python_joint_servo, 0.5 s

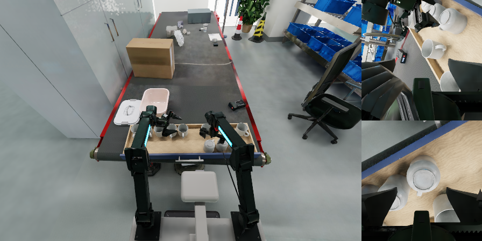R joints 16 132 121 -76 2 43, 445 -127 131, 5 -3 -100, 46 89 0, 88. L joints 0 126 116 -59 61 -44, 481 94 254, 18 -87 -46, -43 35 -83, 85. Camera -66 53 959, 64 3 -77, 1 -100 -3
right.servo_j([0.273, 2.305, 2.106, -1.321, 0.039, 0.745])
right.gripper.move(0.088)
left.servo_j([0.009, 2.196, 2.020, -1.023, 1.059, -0.774])
left.gripper.move(0.085)

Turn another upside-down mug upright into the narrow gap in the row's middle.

right.servo_j([0.282, 2.310, 2.087, -1.292, 0.040, 0.760])
left.servo_j([0.031, 2.188, 1.985, -1.056, 1.227, -0.782])
left.gripper.move(0.086)
